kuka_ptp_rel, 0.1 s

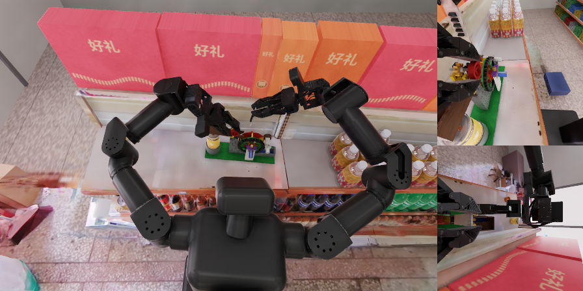R joints -106 -54 76 -96 -72 39 60, 477 -54 328, 1 87 -49, 100 -1 -1, 25. L joints -96 43 -79 -87 13 -46 -68, 445 18 219, 0 -64 -77, 1 77 -64, 37. Camera -167 46 1088, 53 3 -85, 8 -100 1

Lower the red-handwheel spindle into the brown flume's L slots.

R: GRIP(14.0)
L: PTP_REL {A1 0.10, A2 -0.01, A3 -0.02, A4 0.01, A5 -0.14, A6 -0.03, A7 0.11}
L: GRIP(26.0)
